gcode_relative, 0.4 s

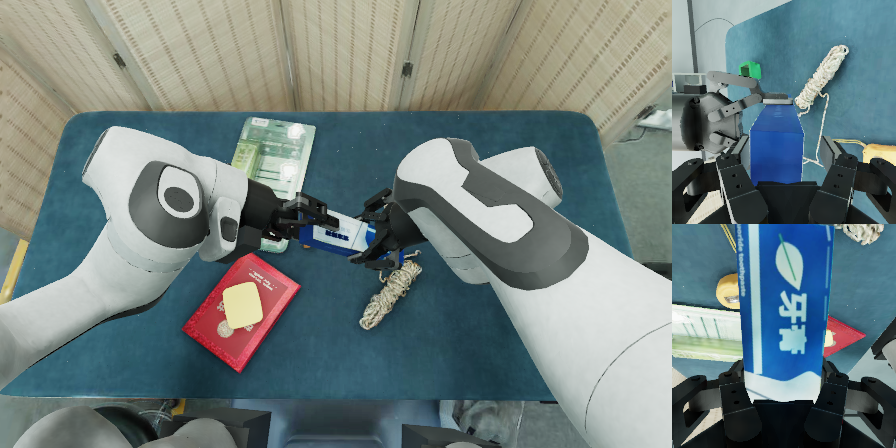R 390 -14 206, -5 67 -74, -100 -7 0, 54. L 384 52 258, 3 -74 -68, -8 67 -74, 62. Camera 149 -3 870, 38 4 -93, 8 -100 -1

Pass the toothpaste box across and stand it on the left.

T1 G91 G1 X0.0 Y-0.2 Z-0.2 A0.0 B0.0 C0.0 S14.3
T2 G91 G1 X-0.5 Y0.2 Z-0.4 A0.0 B-0.2 C-0.2 S2.4
